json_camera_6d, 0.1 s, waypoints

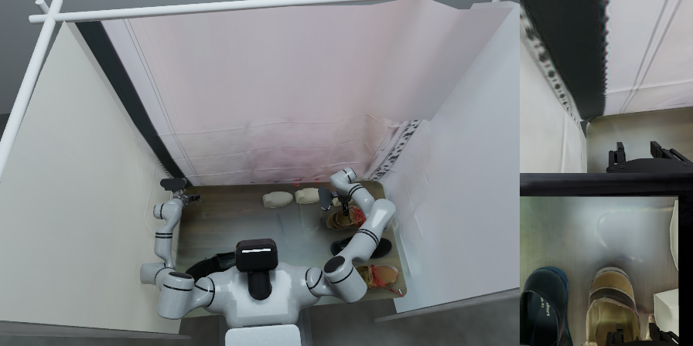R 387 164 1443, 23 45 86, -8 -87 48, 40. L -310 103 1435, 6 -9 99, 100 4 -5, 41. Camera 1459, -2 -47 -88
{"right": {"position": [0.387, 0.164, 1.443], "rotation": [-0.970, 0.181, 0.161, -0.084, -0.873, 0.480], "gripper": 0.040}, "left": {"position": [-0.310, 0.103, 1.435], "rotation": [0.039, -0.995, -0.096, 0.998, 0.045, -0.054], "gripper": 0.041}}

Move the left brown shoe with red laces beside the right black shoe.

{"right": {"position": [0.382, 0.147, 1.415], "rotation": [-0.971, 0.180, 0.159, -0.084, -0.876, 0.474], "gripper": 0.041}, "left": {"position": [-0.310, 0.103, 1.435], "rotation": [0.040, -0.994, -0.099, 0.998, 0.045, -0.051], "gripper": 0.041}}
